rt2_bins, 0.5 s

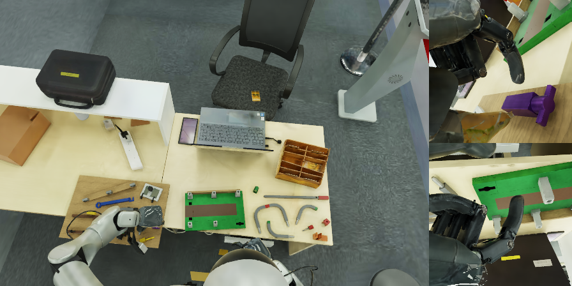R 218 -51 102, 22 64 -73, 73 39 56, 42, tips 26 104 128, 18 152 137, 2 107 74, -19 110 78, -39 109 74. L 337 301 33, 37 8 -93, -21 98 0, 33, tips 55 -110 116, 59 -150 129, 28 -105 68, 7 -114 72, -12 -119 68. Camera 74 43 1320, 46 1 -89, 5 -100 1

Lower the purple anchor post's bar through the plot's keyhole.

0 128 128 128 128 128 128 145 128 128 128 128 128 128 128 128 128 128 128 128 128 128 128 131 128 121 128 128 128 173 128 128 128 128 128 128 128 128 128 128 128 128 128 128 128
